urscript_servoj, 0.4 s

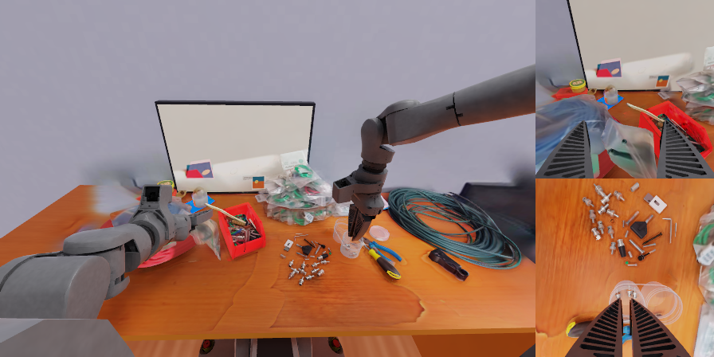R joints 31 -46 -136 -99 32 -29 57, 257 -255 78, -1 0 -100, 99 17 -1, 12. L joints 104 1 -5 -160 -3 79 -3, 252 247 171, 88 -1 -48, 0 -100 1, 119. Base. Camera -240 24 575, 86 -1 -50, -1 -100 1
servoj([0.5373, -0.7958, -2.3758, -1.7291, 0.5596, -0.4977, 0.9969]) # right
rq_move(229) # right
servoj([1.8096, 0.0193, -0.0947, -2.7977, -0.0605, 1.3860, -0.0460]) # left
rq_move(2) # left
set_base([0.000, 0.000, 0.0000])

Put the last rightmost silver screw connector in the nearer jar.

servoj([0.5789, -0.7865, -2.3198, -1.8411, 0.6821, -0.7099, 0.9489]) # right
rq_move(214) # right
